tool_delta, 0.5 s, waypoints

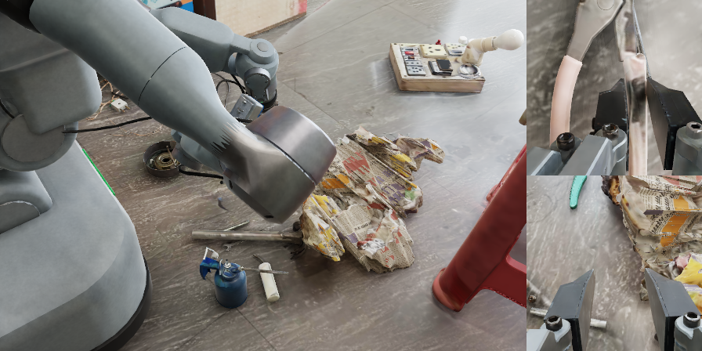R 51 830 844, 54 70 46, 65 0 -76, 32. L 13 975 1083, 10 97 23, 99 -10 -1, 13. Camera 1008, 0 72 70, 100 1 0

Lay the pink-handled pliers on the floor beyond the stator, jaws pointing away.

R519435617485490516501 L630502519490498540487
